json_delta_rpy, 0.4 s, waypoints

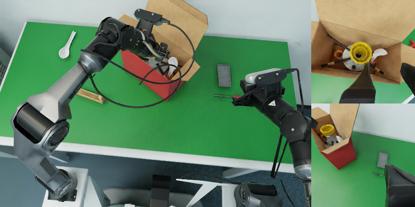R 296 -243 252, 77 27 -58, 32 -95 0, 0. L 402 23 246, 41 -40 -82, -46 -87 19, 58. Camera -30 1 861, 38 2 -93, 7 -100 0

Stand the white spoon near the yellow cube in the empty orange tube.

{"right": {"position": {"x": -0.9, "y": 0.1, "z": 2.4}}, "left": {"position": {"x": 36.0, "y": 79.1, "z": 1.4}, "rotation": {"roll": -12.5, "pitch": 10.2, "yaw": 22.8}}}
